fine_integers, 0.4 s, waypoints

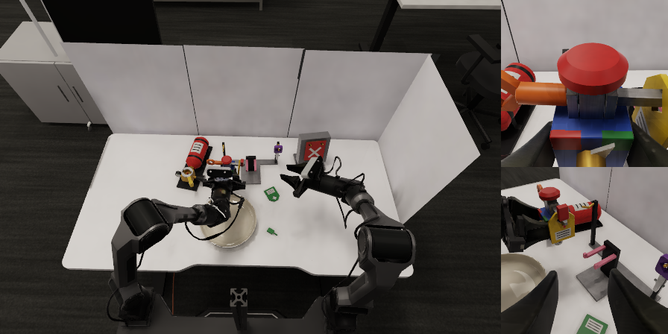R 368 -139 226, 48 81 -33, 86 -51 -1, 36. L 412 64 144, 93 -4 -36, -4 -100 2, 48. Camera -153 -35 1028, 55 2 -83, 5 -100 1
36753,-13927,22558,-18966,-10723,-13316,3625,41212,6396,14419,25632,-301,17549,4797

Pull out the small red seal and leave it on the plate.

36762,-13932,22530,-18966,-10718,-13313,3552,39831,-1072,12901,26374,799,17661,3718
